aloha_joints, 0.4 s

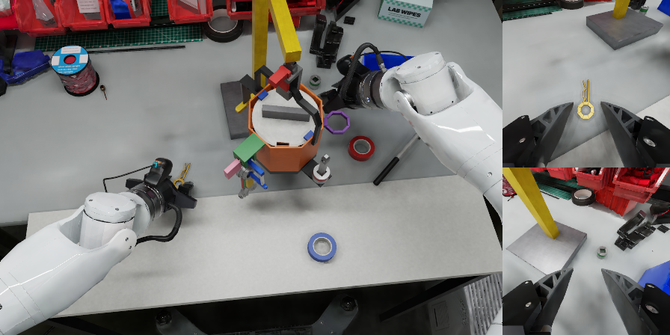R joints 2 -46 -3 -67 80 47 18, 668 -167 86, 54 38 -75, 55 -83 -3, 42. L joints -20 -20 33 -118 -109 29 24, 504 178 10, 60 -26 -76, -39 -92 0, 42. Camera 94 51 899, 44 -4 -90, -8 -100 0
[-0.349, -0.342, 0.583, -2.059, -1.894, 0.502, 0.418, 0.55, 0.043, -0.798, -0.050, -1.176, 1.388, 0.815, 0.308, 0.54]

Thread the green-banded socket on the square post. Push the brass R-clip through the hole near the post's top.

[-0.345, -0.339, 0.589, -2.059, -1.897, 0.508, 0.420, 0.55, 0.012, -0.948, -0.010, -1.002, 1.472, 0.872, 0.150, 0.55]
